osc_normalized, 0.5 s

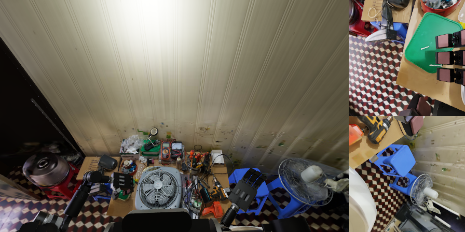R 350 -470 397, 93 2 -37, 1 -100 -2, 117, tips -37 85 167, 68 210 227, 65 238 202, 64 257 170. L 426 367 181, -73 -24 -64, -68 20 71, 64, tips -25 -97 159, -19 -162 173, -25 -183 148, -27 -202 121. Camera -48 -41 1521, 69 -2 -73, -4 -100 -1

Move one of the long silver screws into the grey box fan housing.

[0.000, 0.000, 0.000, 0.000, 0.000, 0.000, -1.00, 0.000, 0.000, 0.000, 0.000, 0.000, 0.000, 0.000, 0.000, 0.000, 0.000, 0.000, 0.000, 0.032, -0.062, 0.029, -0.248, -0.040, 0.470, -0.04, 0.000, 0.000, 0.000, 0.000, 0.000, 0.000, 0.000, 0.000, 0.000, 0.000, 0.000, 0.000]
